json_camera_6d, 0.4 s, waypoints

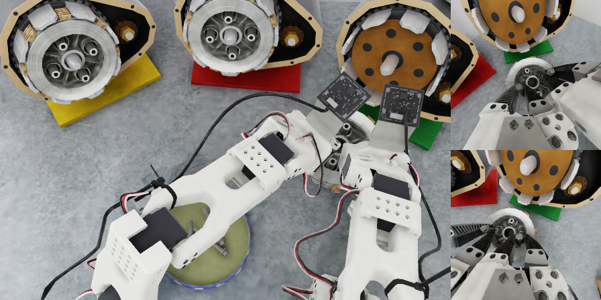R 184 0 542, 19 -26 95, 97 21 -14, 4. L 130 -16 549, 52 -15 84, 65 70 -28, 4. Camera 567, 1 -42 -91
{"right": {"position": [0.184, 0.000, 0.542], "rotation": [0.161, -0.944, -0.288, 0.968, 0.207, -0.140], "gripper": 0.004}, "left": {"position": [0.130, -0.016, 0.549], "rotation": [0.550, -0.695, -0.463, 0.652, 0.704, -0.283], "gripper": 0.004}}

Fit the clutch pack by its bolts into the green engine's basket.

{"right": {"position": [0.180, -0.012, 0.499], "rotation": [-0.131, -0.786, -0.604, 0.954, 0.066, -0.292], "gripper": 0.000}, "left": {"position": [0.129, -0.029, 0.513], "rotation": [0.388, -0.442, -0.809, 0.603, 0.786, -0.140], "gripper": 0.000}}
